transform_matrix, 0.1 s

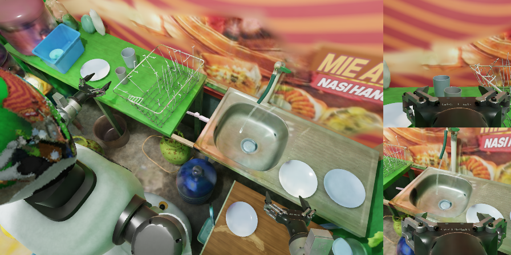R 298 -464 507, 74 31 -59, 38 -92 0, 102. L 428 443 433, 100 0 -5, 0 -100 0, 102. Camera 28 -276 1224, 41 24 -88, 49 -87 0
right matrix: 0.547 0.384 0.744 0.298 0.225 -0.923 0.311 -0.464 0.806 -0.003 -0.592 0.507; gripper: 0.102
left matrix: 0.054 -0.001 0.999 0.428 -0.001 -1.000 -0.001 0.443 0.999 -0.001 -0.054 0.433; gripper: 0.102

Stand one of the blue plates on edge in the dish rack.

right matrix: 0.549 0.376 0.746 0.298 0.206 -0.926 0.315 -0.465 0.810 -0.019 -0.586 0.505
left matrix: 0.053 0.001 0.999 0.428 0.000 -1.000 0.001 0.444 0.999 0.000 -0.053 0.433
